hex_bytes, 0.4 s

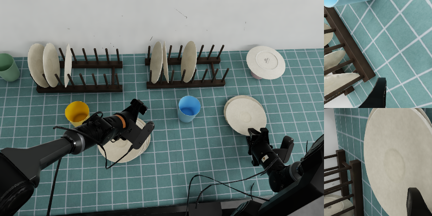R 388 868 315, -8 57 82, 4 82 -57, 28. L -11 817 343, 40 78 47, -51 62 -60, 79. Camera 910, 8 90 42, 100 -9 0

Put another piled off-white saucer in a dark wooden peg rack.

7FE803801800800800B938037FD806800800800345
